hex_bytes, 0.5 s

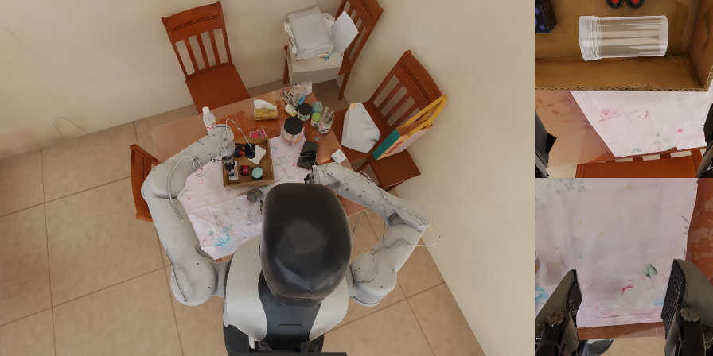R 226 1124 389, -7 96 26, 96 -1 28, 65. L -160 1122 465, 2 100 0, 10 0 -99, 117. Camera 1255, 1 94 33, 100 -1 0

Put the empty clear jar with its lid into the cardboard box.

8008008008008008007317F67F47F18087FF7FC06A
